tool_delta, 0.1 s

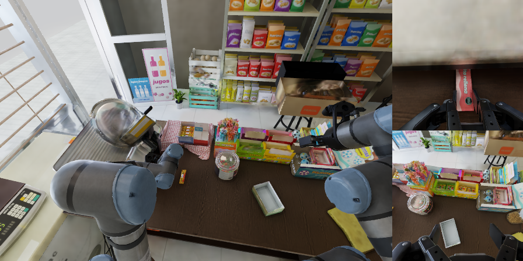R 407 532 427, -1 87 49, 100 3 -3, 88. L -261 932 540, -49 87 9, 18 0 98, 31. Camera 957, -2 72 69, 100 2 0

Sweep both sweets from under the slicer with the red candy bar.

L521493511488500521469
